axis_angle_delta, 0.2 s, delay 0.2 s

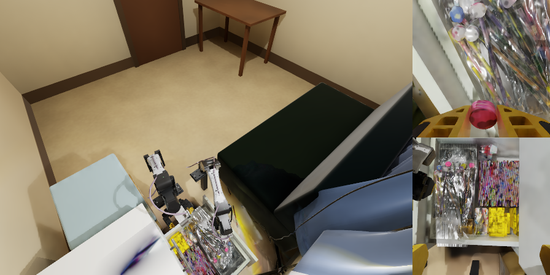R 281 -200 627, 48 1 -88, 2 -100 0, 94. L 398 -19 373, 11 -6 -99, -38 -93 1, 20. Camera 586 -286 1636, -49 39 -78, 63 78 0

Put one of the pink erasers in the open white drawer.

right position: 0.0 0.0 0.0; rotation: 0.62 -0.74 -0.26 0.1
left position: 1.3 -3.0 -4.0; rotation: 0.31 -0.21 0.93 1.7; gripper: 0.8
